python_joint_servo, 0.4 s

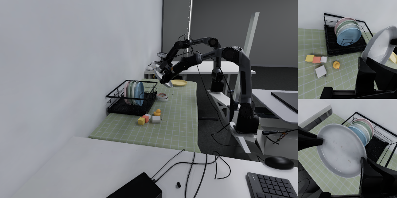R joints 13 101 -85 17 43 -31, 455 -160 264, 52 33 -79, 55 -83 1, 4. L joints -28 105 -78 -29 19 7, 435 7 237, 56 -52 -65, -41 -85 33, 14. Camera 404 1121 576, 10 -92 -39, -99 -11 0
right.servo_j([0.219, 1.766, -1.481, 0.302, 0.742, -0.541])
right.gripper.move(0.004)
left.servo_j([-0.482, 1.831, -1.364, -0.510, 0.339, 0.121])
left.gripper.move(0.014)

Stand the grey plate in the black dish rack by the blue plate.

right.servo_j([0.220, 1.762, -1.477, 0.299, 0.736, -0.528])
right.gripper.move(0.000)
left.servo_j([-0.481, 1.826, -1.365, -0.504, 0.345, 0.115])
left.gripper.move(0.036)
